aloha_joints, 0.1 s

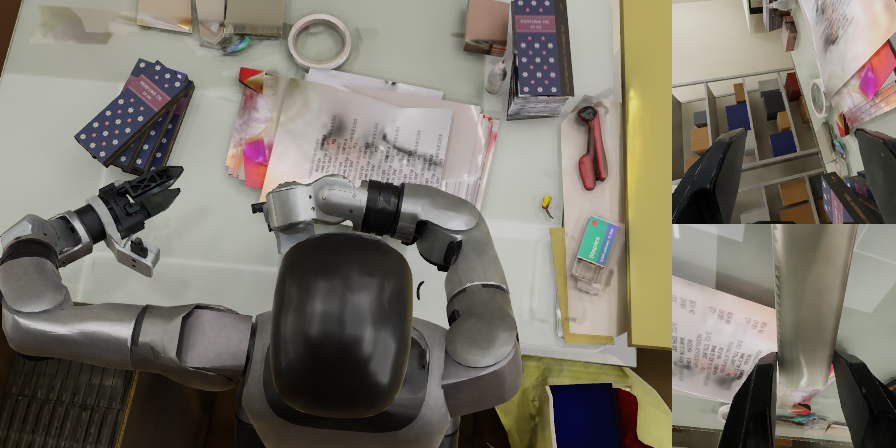R joints -76 -2 68 11 -46 -21 85, 229 98 95, 29 9 -95, -31 95 0, 30. L joints -5 92 -35 23 53 -46 61, 236 248 153, 65 -72 -25, -9 25 -96, 62. Camera -145 -7 1166, 32 4 -95, 11 -99 0
[-0.092, 1.607, -0.611, 0.404, 0.920, -0.808, 1.057, 0.76, -1.324, -0.031, 1.184, 0.198, -0.803, -0.363, 1.480, 0.37]

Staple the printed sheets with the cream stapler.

[-0.091, 1.621, -0.608, 0.424, 0.916, -0.822, 1.060, 0.77, -1.300, 0.134, 1.314, 0.264, -0.869, 0.014, 1.524, 0.00]
